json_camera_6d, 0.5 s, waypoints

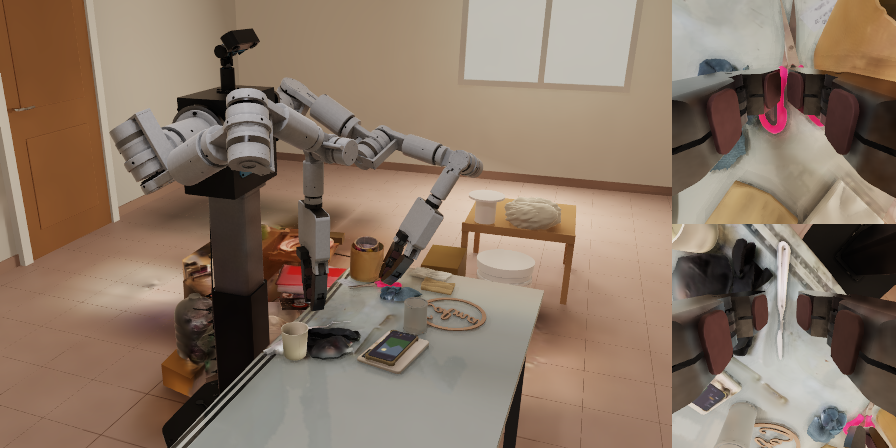R -61 219 1776, -1 94 35, -31 -33 89, 41. L 156 181 2055, -50 85 20, -18 -32 93, 21. Camera 895, 0 -94 -34
{"right": {"position": [-0.061, 0.219, 1.776], "rotation": [-0.952, 0.098, -0.291, -0.307, -0.333, 0.892], "gripper": 0.041}, "left": {"position": [0.156, 0.181, 2.055], "rotation": [-0.848, -0.425, -0.316, -0.184, -0.323, 0.928], "gripper": 0.021}}

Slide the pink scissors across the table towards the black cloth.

{"right": {"position": [-0.061, 0.219, 1.776], "rotation": [-0.952, 0.098, -0.291, -0.307, -0.333, 0.892], "gripper": 0.041}, "left": {"position": [0.152, 0.182, 2.052], "rotation": [-0.851, -0.426, -0.307, -0.170, -0.329, 0.929], "gripper": 0.021}}
